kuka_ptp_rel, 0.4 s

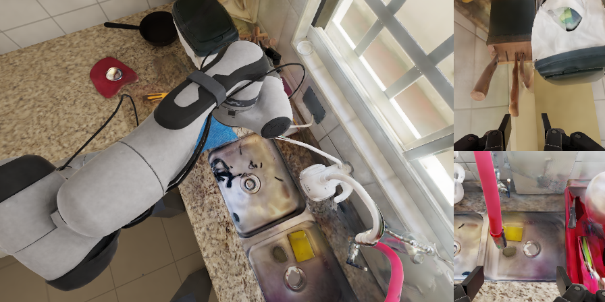R joints -4 -63 -7 -161 -1 127 -9, 355 -330 394, 49 2 -87, 1 -100 -2, 88. L joints 80 -35 -72 -130 49 139 79, 567 453 414, 29 89 -35, -95 32 4, 40. Camera 296 9 978, 11 27 -95, 92 -39 0

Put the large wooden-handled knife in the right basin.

R: GRIP(88.1)
L: PTP_REL {A1 1.88, A2 0.00, A3 -1.22, A4 0.62, A5 1.12, A6 0.81, A7 -0.90}
L: GRIP(39.9)
